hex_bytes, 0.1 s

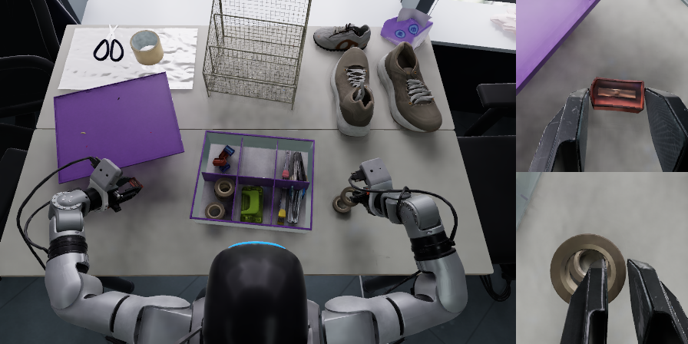R 250 774 296, -20 85 49, 95 5 31, 12. L -296 789 322, 50 64 58, 77 -3 -64, 32. Camera 851, 1 91 41, 100 -1 0

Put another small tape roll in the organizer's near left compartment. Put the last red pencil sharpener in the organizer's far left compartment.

8038037FC800800800FFF800800800800800800FE7
